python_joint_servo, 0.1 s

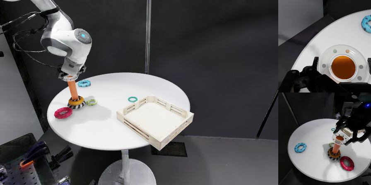R joints 14 11 14 -132 73 141 59, 455 359 192, -2 70 -71, 100 0 -2, 84. Camera 179 -482 529, 62 62 -48, 72 -70 1
arm.servo_j([0.251, 0.194, 0.242, -2.309, 1.268, 2.454, 1.026])
arm.gripper.move(0.084)

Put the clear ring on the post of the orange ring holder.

arm.servo_j([0.251, 0.263, 0.248, -2.286, 1.310, 2.481, 0.937])
arm.gripper.move(0.045)
